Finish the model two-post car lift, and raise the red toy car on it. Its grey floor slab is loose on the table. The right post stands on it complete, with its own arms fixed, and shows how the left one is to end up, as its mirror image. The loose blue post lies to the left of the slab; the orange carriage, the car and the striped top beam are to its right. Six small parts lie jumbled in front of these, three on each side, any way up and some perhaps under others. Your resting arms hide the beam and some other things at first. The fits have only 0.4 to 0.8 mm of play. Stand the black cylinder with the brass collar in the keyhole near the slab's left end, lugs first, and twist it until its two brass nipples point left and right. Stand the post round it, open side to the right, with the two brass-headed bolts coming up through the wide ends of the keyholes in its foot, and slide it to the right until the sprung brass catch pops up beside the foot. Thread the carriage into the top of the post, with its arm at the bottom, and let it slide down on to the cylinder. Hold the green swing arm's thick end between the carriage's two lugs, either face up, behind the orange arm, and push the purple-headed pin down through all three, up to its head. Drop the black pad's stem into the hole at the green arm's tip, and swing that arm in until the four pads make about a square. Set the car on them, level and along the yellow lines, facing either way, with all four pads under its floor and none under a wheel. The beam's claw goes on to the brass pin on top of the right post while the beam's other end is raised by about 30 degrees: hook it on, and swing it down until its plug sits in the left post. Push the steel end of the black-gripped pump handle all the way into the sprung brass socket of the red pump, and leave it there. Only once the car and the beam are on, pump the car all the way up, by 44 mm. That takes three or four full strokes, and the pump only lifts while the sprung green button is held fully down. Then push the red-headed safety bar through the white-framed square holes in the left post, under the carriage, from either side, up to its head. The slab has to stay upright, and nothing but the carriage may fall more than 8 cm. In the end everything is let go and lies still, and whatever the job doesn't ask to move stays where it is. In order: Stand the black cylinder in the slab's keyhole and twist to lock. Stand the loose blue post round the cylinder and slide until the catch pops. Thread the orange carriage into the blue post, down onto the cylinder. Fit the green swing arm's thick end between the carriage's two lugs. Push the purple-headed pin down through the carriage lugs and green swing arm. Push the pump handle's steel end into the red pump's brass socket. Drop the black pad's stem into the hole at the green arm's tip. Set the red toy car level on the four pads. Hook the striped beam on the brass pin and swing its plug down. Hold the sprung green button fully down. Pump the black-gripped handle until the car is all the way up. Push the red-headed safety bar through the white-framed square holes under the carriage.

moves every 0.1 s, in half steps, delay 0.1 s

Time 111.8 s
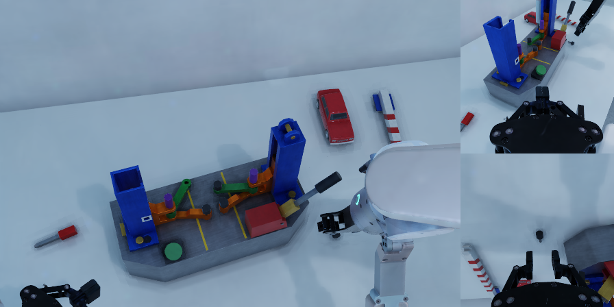C556 R540669329496596528401500488025e603563281 L460643299567527569572499430000e399583188

R502514511500490500500
R504512509498492500500
R505508505
R503502503
hold
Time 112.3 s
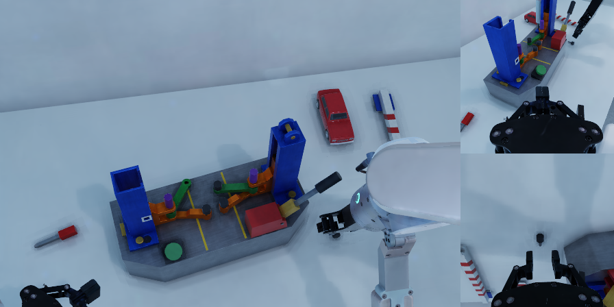C556 R540671331494596527402499482025e604566282 L460643299567527569572499430000e399583188

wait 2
R502500500510500500500
R502498500518500502500
R504500493518500504500
R503502495520500504500e528518492
R503502495512500503500e521516497
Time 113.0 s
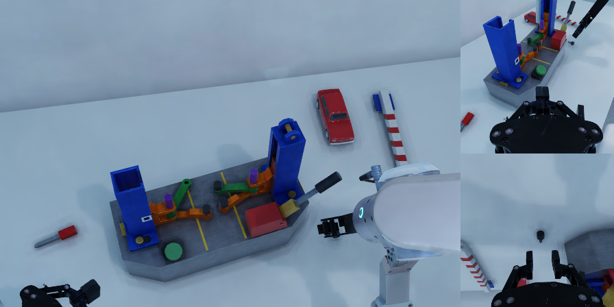C556 R541670332493591541402501482025e606566281 L460643299567527569572499430000e399583188

R500506490
hold
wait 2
R497520505
R495540513
R497548512
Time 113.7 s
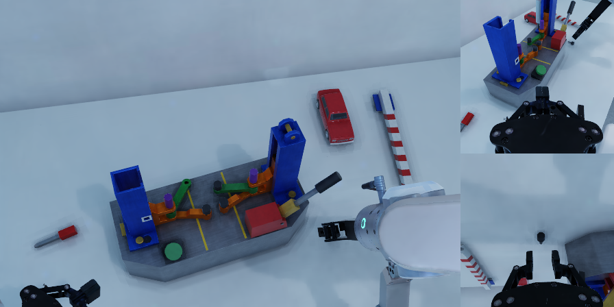C556 R540673331492591542402499482025e608569281 L460643299567527569572499430000e399583188

R500544510
R501532506e499532504
R501522504e503530503
R500514500498500502490
R502508500500500500490
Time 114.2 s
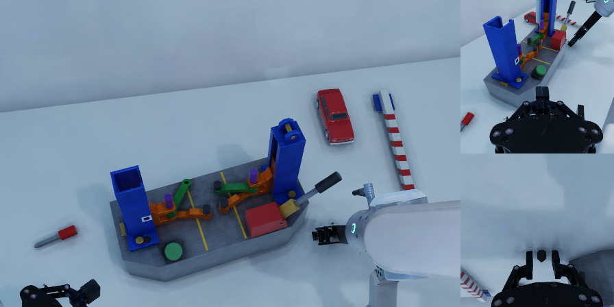C556 R540682333492591541402499482023e606575283 L460643299567527569572499430000e399583188

R502502502500500500477
R500502500500500500483
R500502500500500500490
R500500500500500500490
R500500500500500500490
R500482498
R501462496
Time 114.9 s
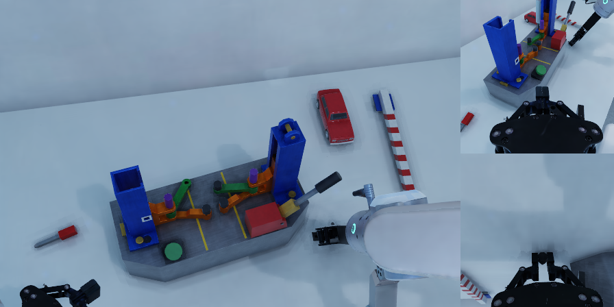C556 R540682333492591541402499482011e606575282 L460643299567527569572499430000e399583188

R499446496
R498442498
R500462500
R499484504
hold
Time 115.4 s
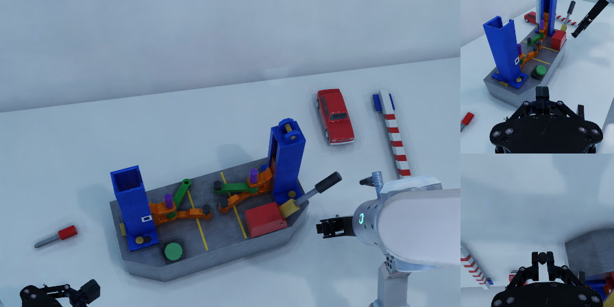C556 R540672332492591541402499482011e609570281 L460643299567527569572499430000e399583188

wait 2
R500482484
R499466467
R480438450
R464420443
R438418455503502505490
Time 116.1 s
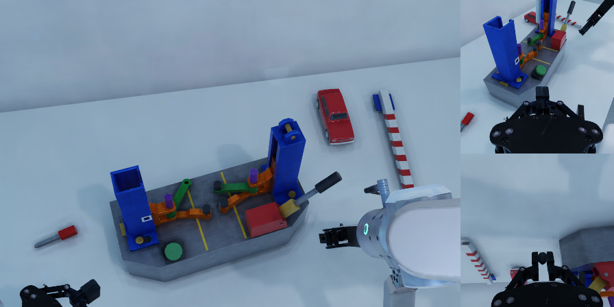C556 R538662323493591540401500483011e610567280 L460643299567527569572499430000e399583188

R427430471505506507490
R440454484505516513490
R459472493506526520490
R472486496503530523490
R471490493503530523490
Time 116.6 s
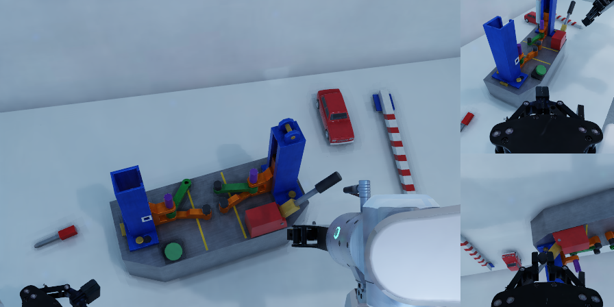C556 R525651320488588546401487501011e606564280 L460643299567527569572499430000e399583188

R470490495503530525490e489502504
R468490495501528525490e488500506
R473488502503528523490
R469490501503528525490
R467494499500528527490
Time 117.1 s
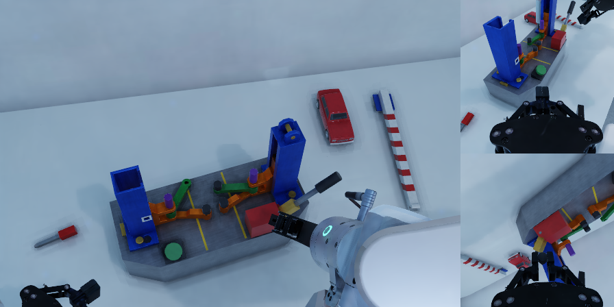C556 R518648320483583552410465527011e604567282 L460643299567527569572499430000e399583188

R467494499498528526490
R469494501498528526490
R469496503500528529490
R469498503498526528490
R469500501496526528490
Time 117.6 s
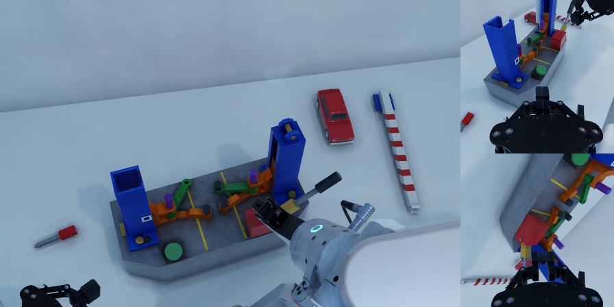C556 R511646321477579557429447546011e603574283 L460643299567527569572499430000e399583188

R470498506498526528490
R470500506498526528490
R470502506495526530490
R468504505495526532490
R470506508493524531490
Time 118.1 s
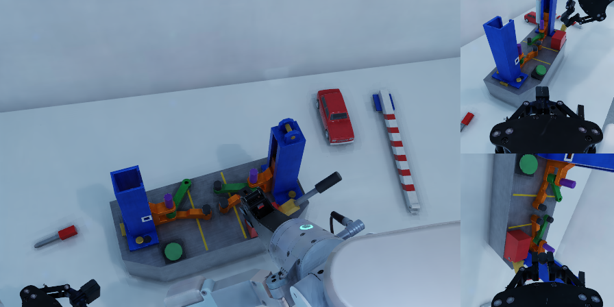C556 R503645324471572563461431561011e600590283 L460643299567527569572499430000e399583188

R472508506493524531490
R474508508493524531490
R474518504489528530490e456684433
R469520503486530536490e443664424
R470524504485528540490e444634420
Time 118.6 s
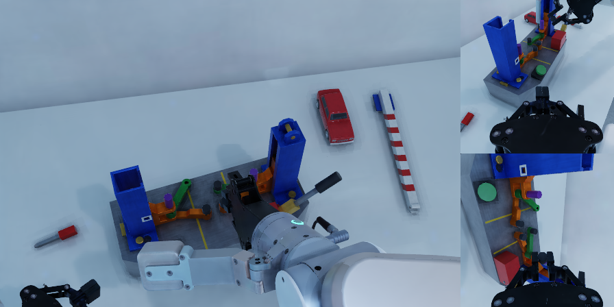C556 R496643329466565568493426567011e595618275 L460643299567527569572499430000e399583188

R472526504486524536490
R474518508488522534490
R475516511488522534490
R475518511488520534490e435568416
R477518511488520534490e430560410
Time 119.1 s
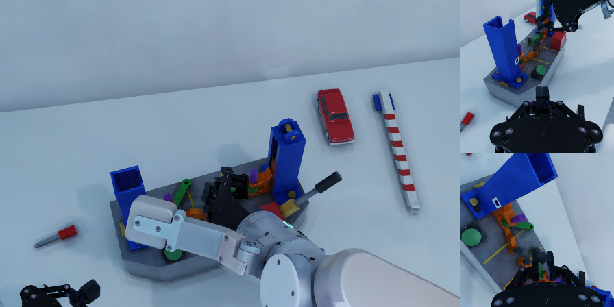C556 R490646333460559570528435571011e581639257 L460643299567527569572499430000e399583188

R477520511486520536490
R478522514486520536490
R480522514486518536490
R480522514486518536490
R484522517486518534490
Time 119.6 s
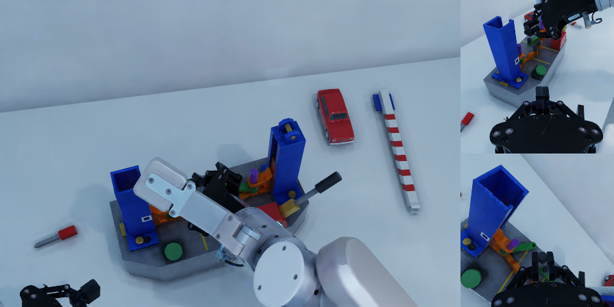C556 R485648337455553572555453569011e568648241 L460643299567527569572499430000e399583188

R486522517488516534490
R491520523488516534490
R494522519489514530490
R496518518490512524490
R497516514491510521490
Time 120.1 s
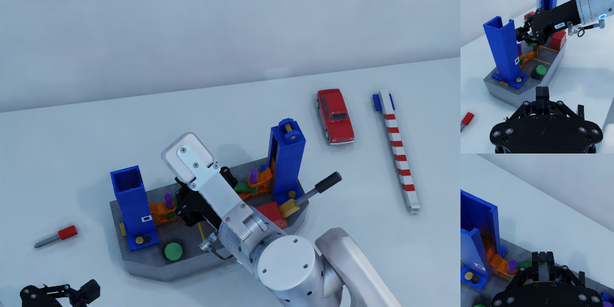C556 R482652341450546573574479564011e565649237 L460643299567527569572499430000e399583188

R500508508495506511490
R500508508496504509490
R498510510495506515490e512500509
R499512512494508517490e513500507
R501512513495506513490
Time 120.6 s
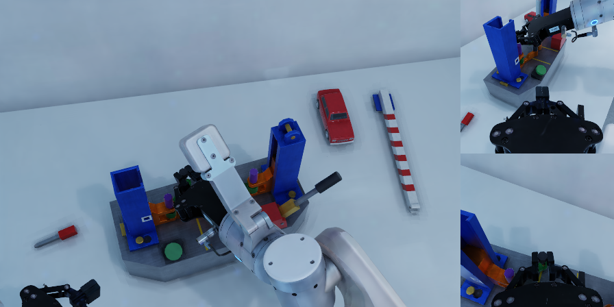C556 R481655344448542574580495559011e566649237 L460643299567527569572499430000e399583188

R498506508496504509490
R502504502
Re512500509
Re514500511
hold
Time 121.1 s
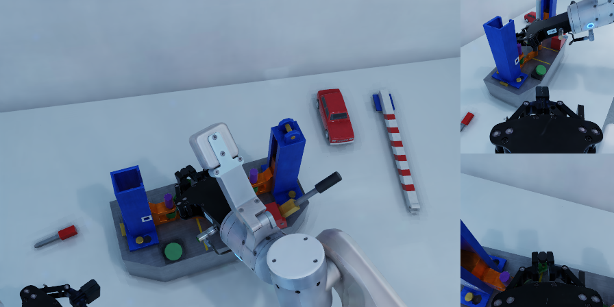C556 R481656345448542574582500558011e566649237 L460643299567527569572499430000e399583188

R498496502
hold
hold
hold
hold
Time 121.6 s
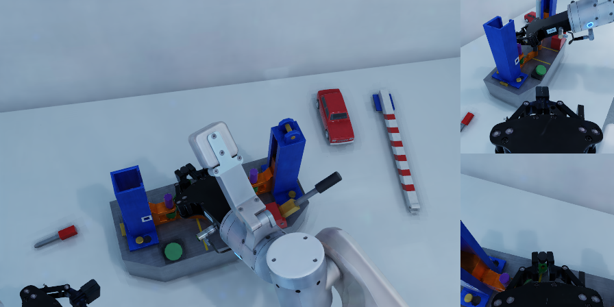C556 R481656345447541574582500558011e567649238 L460643299567527569572499430000e399583188

hold
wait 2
R500508498
R502514498
R503514497498500502490e526500512
R501514496e531498519
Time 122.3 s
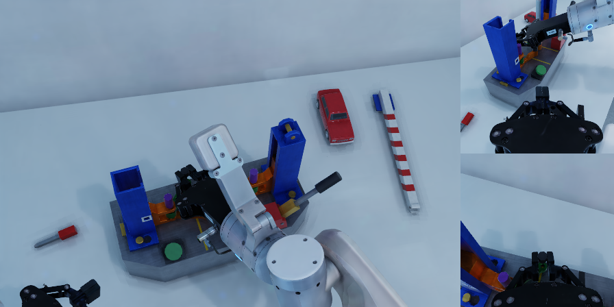C556 R481657345447541574582502558011e568649238 L460643299567527569572499430000e399583188

R503510503
R502512502
R500514500
R498510500e517496514
R498506498e517496514
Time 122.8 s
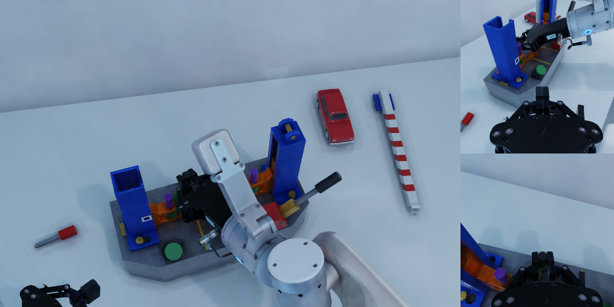C556 R481660345447541574582501558011e572649240 L460643299567527569572499430000e399583188

hold
hold
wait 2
R507500495
R512500492
R517502489
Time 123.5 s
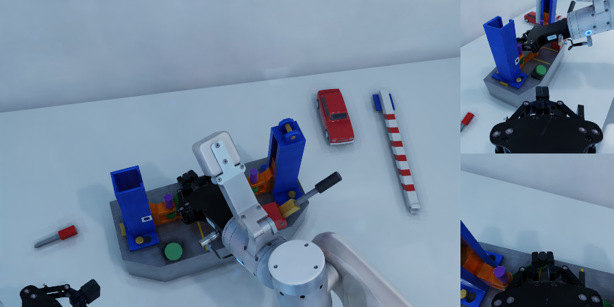C556 R482660345447541574582500558011e575648242 L460643299567527569572499430000e399583188

R517504487e535500508
R510504492e534496514
R508502494
R508500492
R508502490
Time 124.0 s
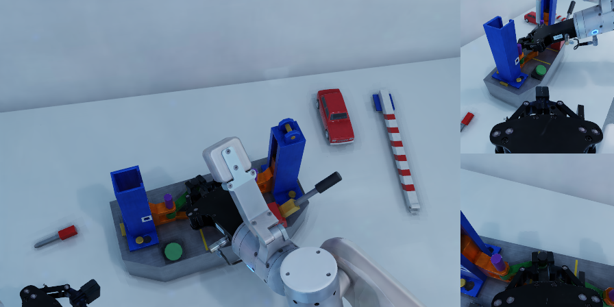C556 R485660343447541574582501558011e580648243 L460643299567527569572499430000e399583188

R509504488
R509504488e526498504
R508502490e525496508
R503500495
hold
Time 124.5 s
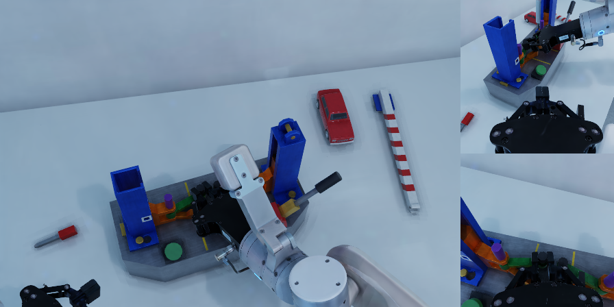C556 R487660340447541574582501558011e584648243 L460643299567527569572499430000e399583188

hold
hold
R500500500500498500514
R500500500500498500507
R500498500500500500505
hold
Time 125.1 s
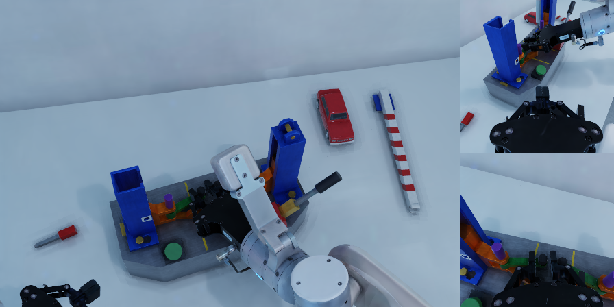C556 R487660341447541574581500558018e584648243 L460643299567527569572499430000e399583188

hold
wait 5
R500478500
R500456500
R501424504500504500500
R503408507500506500500
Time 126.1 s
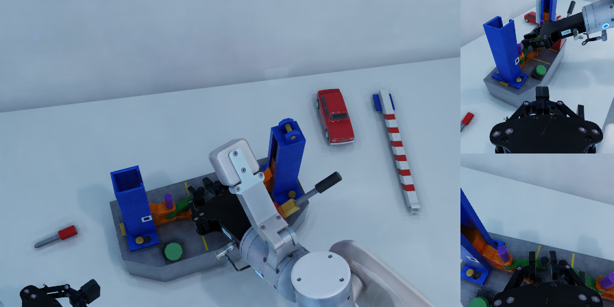C556 R487654340448544574582500558018e582648245 L460643299567527569572499430000e399583188

R508388510500508502500e472484535
R517382514498510500500e464478541
R532378524498512500504
R537382529498512502500
R557398539498514502509e485466550
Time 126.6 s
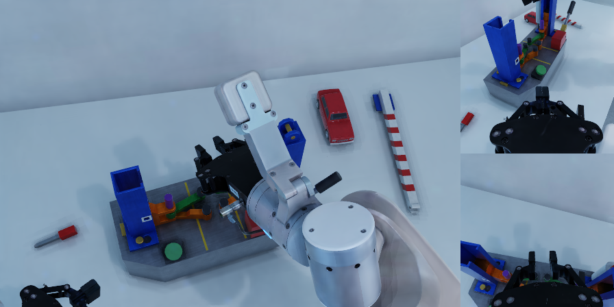C556 R493629343455548576586501550021e576643252 L460643299567527569572499430000e399583188

R570410544498514502508e536452576
R581440551501512496511
R578460552503512497508
R572480545498510498505
R547488529500506498500e542478524
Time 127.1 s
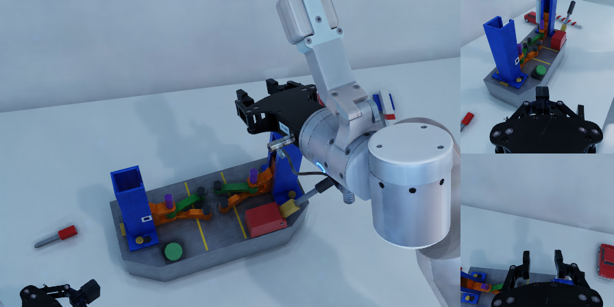C556 R507617352461550577590503544034e579636262 L460643299567527569572499430000e399583188

R548498531500508498506
R556512535498508498506
R568516544498510498500e566476517
R549508529498508498500e560472518
R549516529499508496507
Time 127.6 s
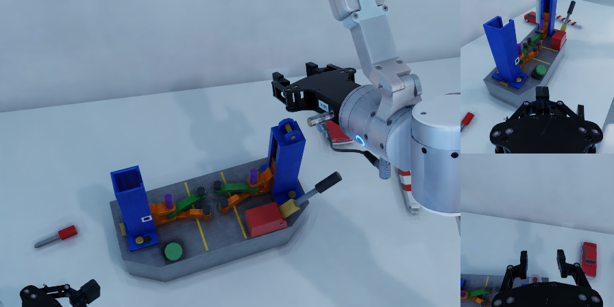C556 R520618360466551579593503538040e592632266 L460643299567527569572499430000e399583188

R550526534498508498507
R563538541499510496505
R541526526498508498500e552474506
R538534523498508498506e552472506
R546540531499508496506
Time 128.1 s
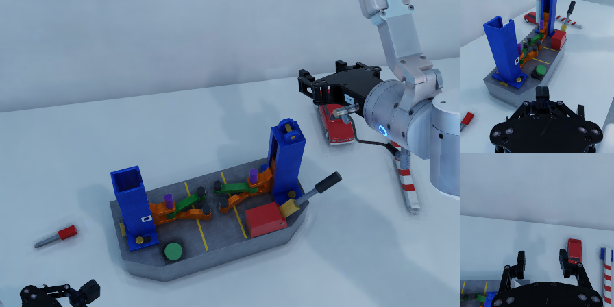C556 R529625366470552580594503533048e602628267 L460643299567527569572499430000e399583188

R553554537497510495505
R534536522498506498500
R529542519498506498507
R532552524498508498506
R539568527497510497500e516498493
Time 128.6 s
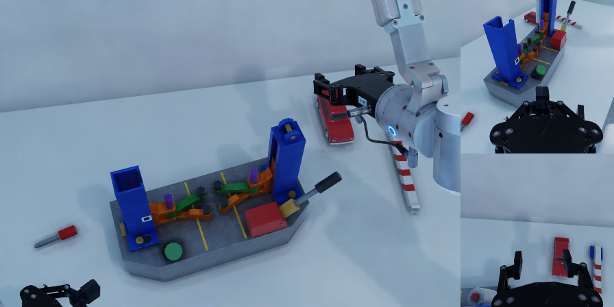C556 R537634372475554581596502528056e607626266 L460643299567527569572499430000e399583188

R527544518498506498500e513496497
R523546515499506496507
R522556521498508498507
R524574522497510497505
R514548511498506498500
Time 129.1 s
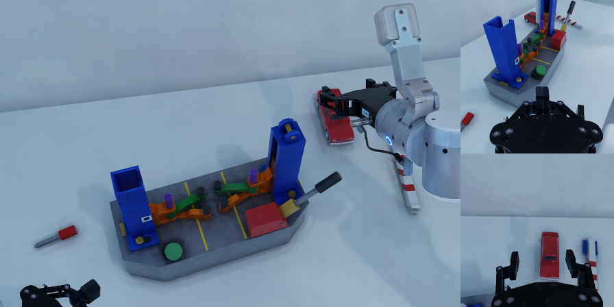C556 R543647377481555581598501522064e608627265 L460643299567527569572499430000e399583188

R508544508498504500500
R508546512500506500500
R508554510498506498500
R505544507
R505534507498504500500
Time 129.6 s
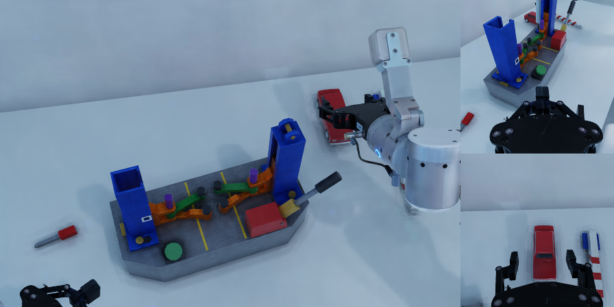C556 R545660380485556581598501518064e606629264 L460643299567527569572499430000e399583188

R505526507
R501522504
R503518503500502498500
R503518503
R502518502500502498500
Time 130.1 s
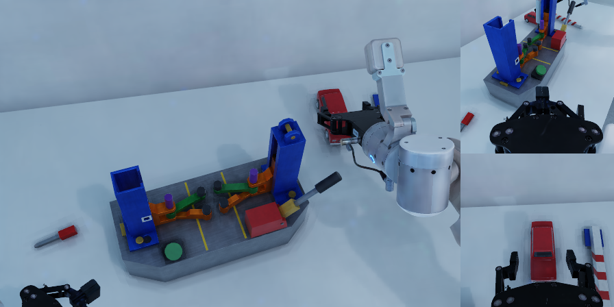C556 R545664381487557581599501516064e604630264 L460643299567527569572499430000e399583188

R501516504498504500500
R502514502
R502506502
R503500503
hold
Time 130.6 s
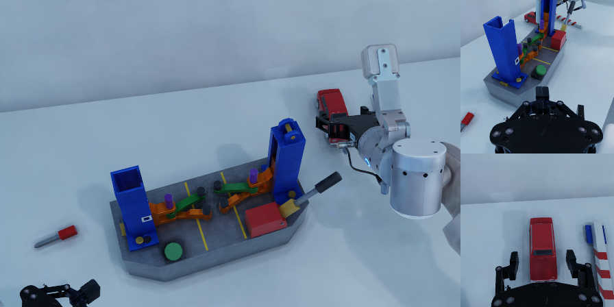C556 R546667381488557581599500514064e602630265 L460643299567527569572499430000e399583188

hold
R499512514
R496526526
R497536530
R497534530
R499528524
R496522520
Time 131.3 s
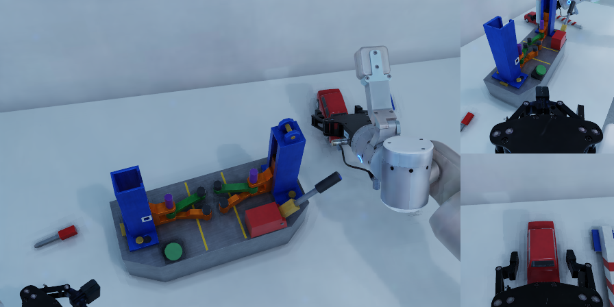C556 R545675388488557581599501514064e598629267 L460643299567527569572499430000e399583188

R496516516
R497512512
R501506506502500498460
R500502502502500498460
R500502500500500500460
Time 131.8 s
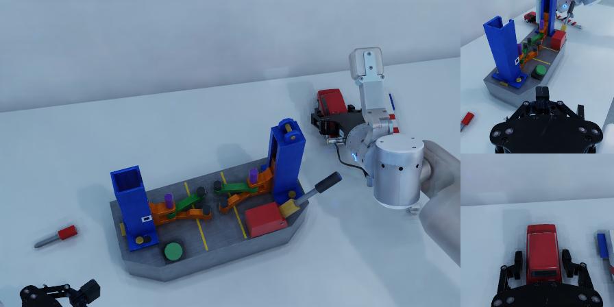C556 R544677390489556582599500514044e595628269 L460643299567527569572499430000e399583188

R500502498500500500460
R500502498500500500460
R500502498500500500460
R502488498
R503474497
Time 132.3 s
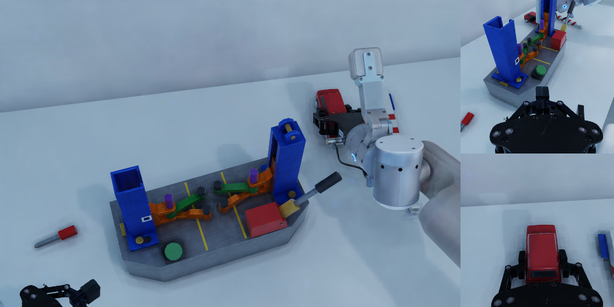C556 R544677390488557581599500514044e595628269 L460643299567527569572499430000e399583188

R502456498
R502448500
R502446500
R502446500
R502464502
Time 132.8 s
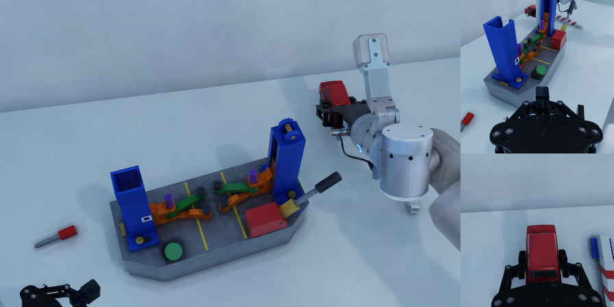C556 R544669389489557581599500514044e597627269 L460643299567527569572499430000e399583188

R501480504
R503492503
R503492503
R502494502
R502496502
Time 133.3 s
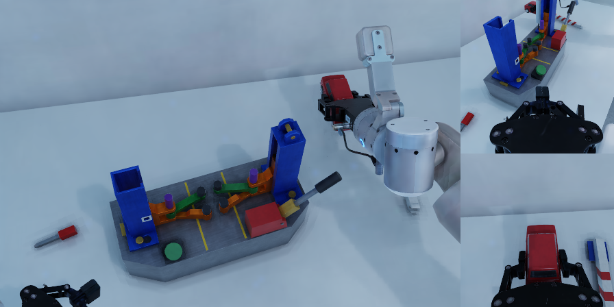C556 R544666389488557582599500514044e598627269 L460643299567527569572499430000e399583188

R500496502
hold
hold
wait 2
R491484502
R485468505
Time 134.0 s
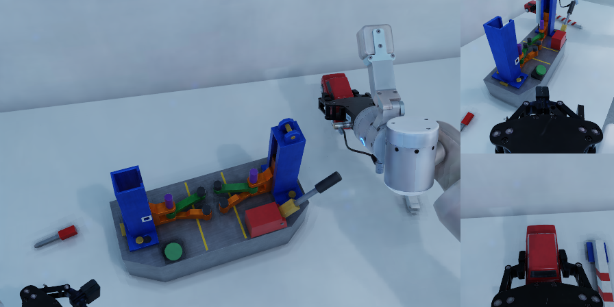C556 R545665389489557582599500513044e597626270 L460643299567527569572499430000e399583188

R460434503500496500490
R444414502500494500490
R427398496503492503490
R421400486504494501490
R415408475502494500490
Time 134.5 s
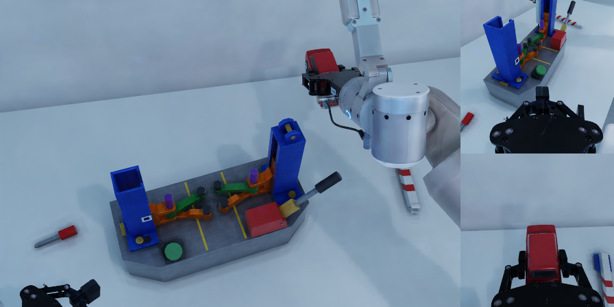C556 R534648389487557581599499516044e593623273 L460643299567527569572499430000e399583188

R407412465502492502490
R405424456502492502490
R405432448502492502490
R415450448500494502490
R429464453502494500490
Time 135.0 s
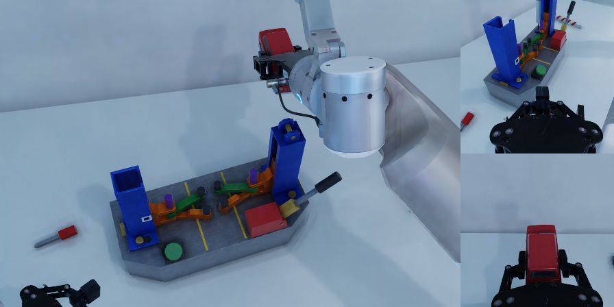C556 R512628378483556581598500521044e581621275 L460643299567527569572499430000e399583188

R436474455
R456486466
R453494461498494502490e491494502
R453498455e493494503
R444490448502496498490
